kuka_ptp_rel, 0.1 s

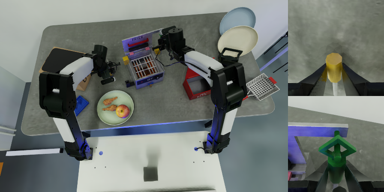R joints 21 116 84 4 2 1, 558 -106 149, 82 26 -51, 31 -95 1, 22. L joints -13 117 80 -33 1 154, 446 204 30, 33 -9 -94, -20 97 -16, 20. Camera -38 14 801, 38 -1 -92, -5 -100 -2

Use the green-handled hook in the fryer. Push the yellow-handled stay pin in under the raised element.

R: PTP_REL {A1 0.03, A2 -1.40, A3 -1.58, A4 0.19, A5 0.01, A6 0.00}
R: GRIP(0.0)
L: PTP_REL {A1 -0.02, A2 -1.89, A3 0.05, A4 -1.77, A5 -0.04, A6 -1.27}
L: GRIP(0.0)
